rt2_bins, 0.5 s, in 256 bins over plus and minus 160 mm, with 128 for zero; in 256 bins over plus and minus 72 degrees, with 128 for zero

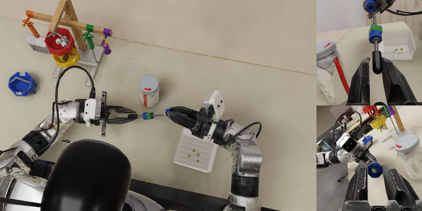R 273 -78 150, 20 97 -10, 82 -22 -53, 17. L 261 24 91, 20 -98 0, -96 -19 -19, 11. Camera -22 -115 992, 34 8 -94, 24 -97 0

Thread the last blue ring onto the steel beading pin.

0 125 134 121 129 129 128 255 128 128 128 128 128 128 255
